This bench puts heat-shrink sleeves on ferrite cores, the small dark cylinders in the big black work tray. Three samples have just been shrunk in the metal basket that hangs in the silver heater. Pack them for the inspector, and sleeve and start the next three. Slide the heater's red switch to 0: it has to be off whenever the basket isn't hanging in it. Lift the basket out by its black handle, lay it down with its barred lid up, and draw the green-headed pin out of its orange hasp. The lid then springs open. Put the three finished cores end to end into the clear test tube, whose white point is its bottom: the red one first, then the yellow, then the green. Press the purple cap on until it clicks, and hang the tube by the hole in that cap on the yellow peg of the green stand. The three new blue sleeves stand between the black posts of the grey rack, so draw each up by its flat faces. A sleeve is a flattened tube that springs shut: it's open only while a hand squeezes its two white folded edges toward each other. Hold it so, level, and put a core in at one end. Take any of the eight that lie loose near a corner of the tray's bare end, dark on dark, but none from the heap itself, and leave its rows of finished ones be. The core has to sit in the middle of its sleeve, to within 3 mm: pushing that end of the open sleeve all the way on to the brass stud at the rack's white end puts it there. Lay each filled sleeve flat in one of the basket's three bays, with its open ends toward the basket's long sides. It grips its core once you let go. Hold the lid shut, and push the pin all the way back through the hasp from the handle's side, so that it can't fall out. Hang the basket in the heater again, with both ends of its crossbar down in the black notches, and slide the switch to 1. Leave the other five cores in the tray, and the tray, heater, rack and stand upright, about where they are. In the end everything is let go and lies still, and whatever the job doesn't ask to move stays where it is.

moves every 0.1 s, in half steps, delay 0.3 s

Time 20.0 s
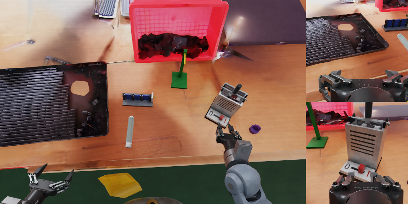C565 R577712327509557581599500489036e597680180 L416706280516561577598498481104e441666139

R507530543e534500551
R507530543e546492554
R506520525
R491512517
R479506518e521498538
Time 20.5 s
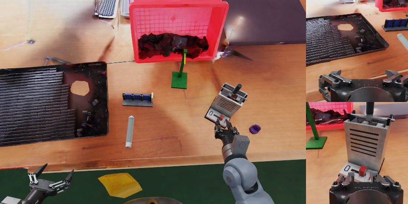C565 R578717334509557581599500489036e600681187 L416706280516561577598498481104e441666139

R483502517e533488539
R485500513
R483500511
R481500509e518492527
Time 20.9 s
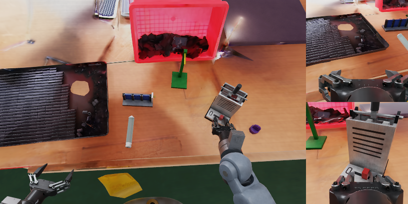C565 R576719337509558581599500488036e604680193 L416706280516561577598498481104e441666139

R485500507e528486530
R487500507
R487500507
R487500507e518490525
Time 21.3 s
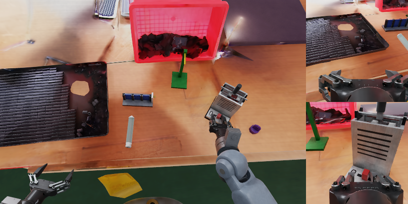C565 R573719340510557581599500488036e608679198 L416706280516561577598498481104e441666139

R485500507e524486528
R490500503
R494500500
hold
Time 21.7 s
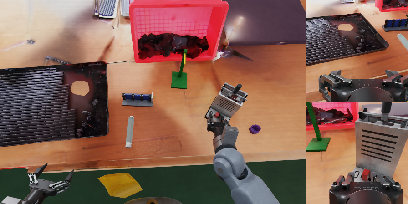C565 R571719341510557581599500488036e610678201 L416706280516561577598498481104e441666139

hold
hold
hold
hold
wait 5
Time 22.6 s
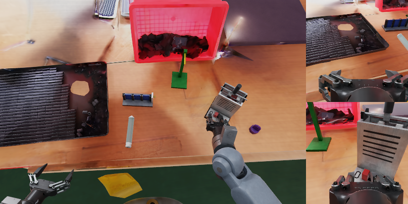C565 R570719341510557581599500488036e612677203 L416706280516561577598498481104e441666139

R505496490
R509492481500502500500
R509474457
R509456438e541452467
R504452452501488488500e565428489
R502456474500474476500
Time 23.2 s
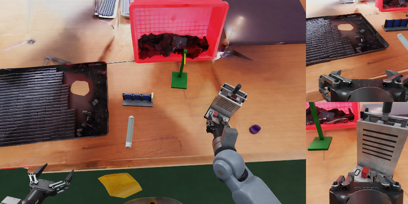C565 R570718338509558581599501488036e613675201 L416706280516561577598498481104e441666139

R507470490500472472500
R510476501502472472500
R512480507500472472500e559410541
R513480509500472472500e556404548
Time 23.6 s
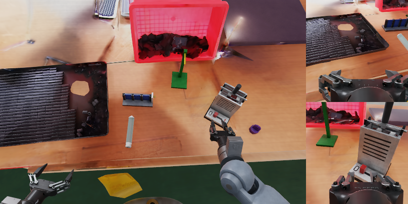C565 R570709329505557582599489502036e626660200 L416706280516561577598498481104e441666139

R511478513502472474500
R509480511502472474500
R511482511502472472500
R513482511500472472500e525410540
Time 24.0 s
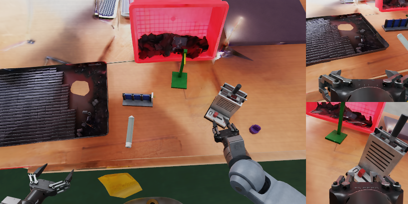C565 R570706330497557582593471523036e636643207 L416706280516561577598498481104e441666139

R513482511500472472500e521408540
R513476515502472472500
R513480513502472474500
R513480515502472474500
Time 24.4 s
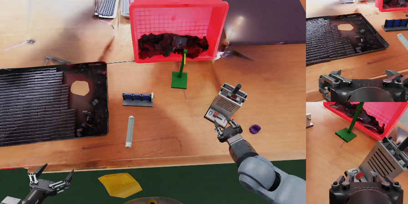C565 R570704330491559580581458540036e640628213 L416706280516561577598498481104e441666139

R515480515502472472500
R513476515502474472500
R513474517502474472500
R513476517502474472500
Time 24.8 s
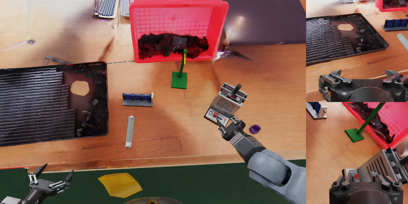C565 R571700331484562577559444558036e642611219 L416706280516561577598498481104e441666139

R513476519502474472500
R511474517502474472500
R511474517500474472500e484430531
R511476517500474470500e479424537
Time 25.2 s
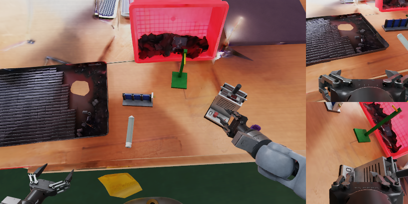C565 R572697332481565573538436567036e641601223 L416706280516561577598498481104e441666139

R511476519500474470500
R509478515500474470500
R511474519500476468500
R509474517498476468500
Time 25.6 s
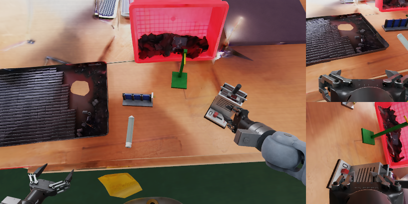C565 R573694334481571568508432573036e637586229 L416706280516561577598498481104e441666139

R509472519500478468500
R509474519500478468500
R509474519498478468500
R506472521498478468500
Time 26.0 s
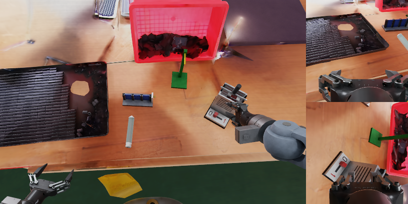C565 R574689335486576563480435574036e630573236 L416706280516561577598498481104e441666139

R506470521501480466500
R507472519499482466500
R505472518499482466500
R504470522501482464500
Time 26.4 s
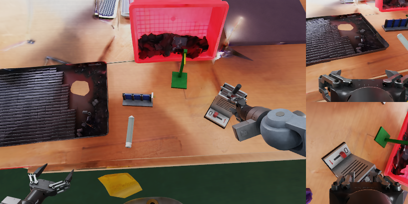C565 R576686337494580560458443571036e622563241 L416706280516561577598498481104e441666139

R504470522501484464500
R502472520499484464500
R504470520499486464500
R504470522501486464500
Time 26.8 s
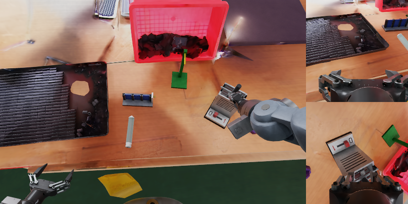C565 R578681339509581558435461566036e608551249 L416706280516561577598498481104e441666139

R502470524501486462500
R502472522501488462500
R500470522501488464500
R500472520501486464500
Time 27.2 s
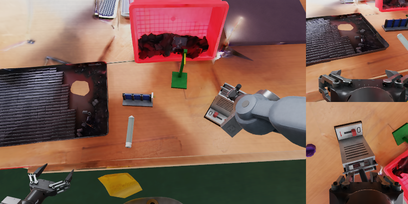C565 R580676341526578557422482560036e592544255 L416706280516561577598498481104e441666139

R497480518502490478500
R493492512500496494500
R495494510
R493494510
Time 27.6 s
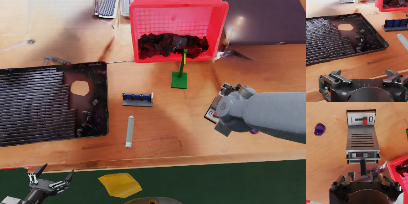C565 R581672343538571559416499555036e578540260 L416706280516561577598498481104e441666139

R493494510
R493494510
R496496506
R496498504
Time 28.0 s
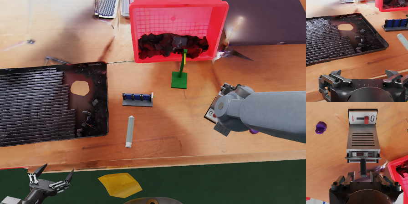C565 R581672344539571559416501554036e577540260 L416706280516561577598498481104e441666139

R498498504
hold
hold
hold
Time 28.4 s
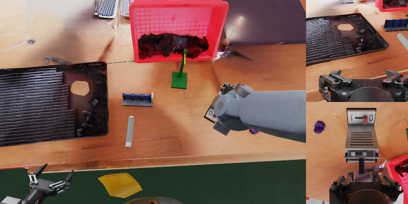C565 R580672344538571559416500554036e576540260 L416706280516561577598498481104e441666139

hold
R505510508
R511520517
R515524515
R511514509
R510512507e521514512
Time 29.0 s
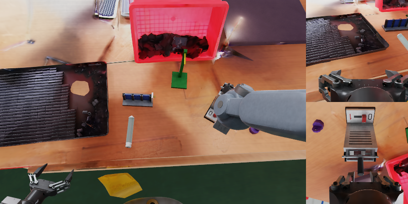C565 R580672346538571560415500553036e577541261 L416706280516561577598498481104e441666139

R507512509e523516512
R508514507
R505510508
R508512507
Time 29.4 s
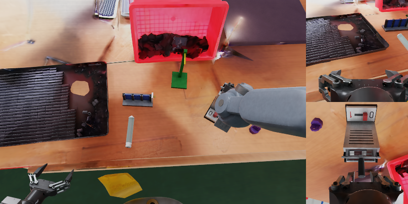C565 R583676348538571560416500554036e578544264 L416706280516561577598498481104e441666139

R508512507
R508510507
R506506504
R504504500
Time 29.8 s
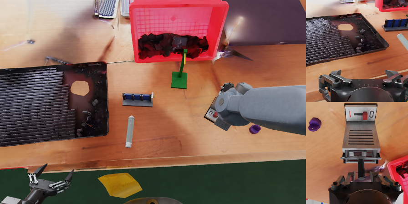C565 R583678350538571560416500553036e580546266 L416706280516561577598498481104e441666139

R504502498
R504502498
hold
hold
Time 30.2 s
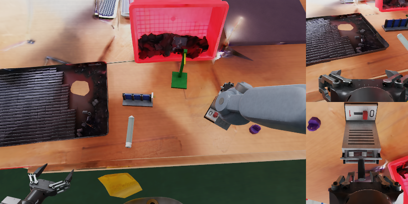C565 R584678350538571560416500554036e580546267 L416706280516561577598498481104e441666139

hold
R500500500500500500463 L500500500500500500460
R500500500500500500463 L500500500500500500460
R500500500500500500475 L500500500500500500460
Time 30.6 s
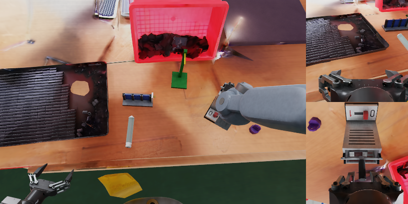C565 R584678350538571560416500554036e580546267 L416706280516561577598498481104e441666139

R500500500500500500484 L500500500500500500460
R500500500500500500484 L500500500500500500460
R500500500500500500484 L500500500500500500471
L500500500500500500487
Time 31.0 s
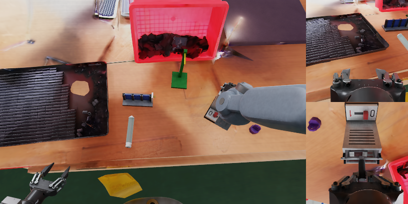C565 R584678350538571560416500554017e580546267 L416706280516561577598498481051e441666139

hold
hold
hold
hold
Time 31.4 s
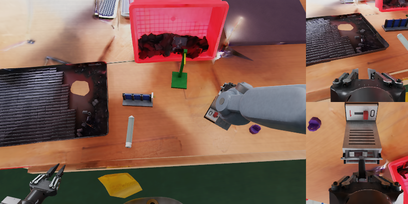C565 R584678350538571560416500554017e580546267 L416706280516561577598498481023e441666139

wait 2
R500470500
R500440500
R500430504 Le469474486
R500430502 Le457464481
R500428500e518474443 L502504496
R500428504e522478448
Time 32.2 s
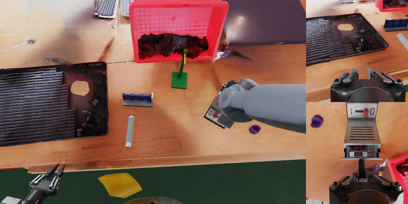C565 R584672350538571559415501553017e580543262 L416705281516561578598498482023e441665139

R498428506 Le463466485
R498422506 Le451456482
R498426506 L502504496
R498428506
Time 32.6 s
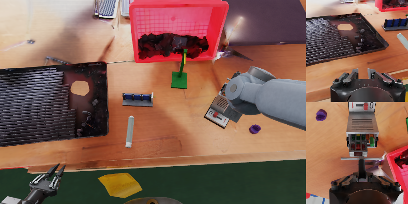C565 R584658349538571559416501554017e583537250 L416705281516561578598498482023e436661137

R500424504 Le463466489
R499422508 Le455458489
R488444499503504516490e537502457 L500504498
R479466488502508530490e563514457 L502500500
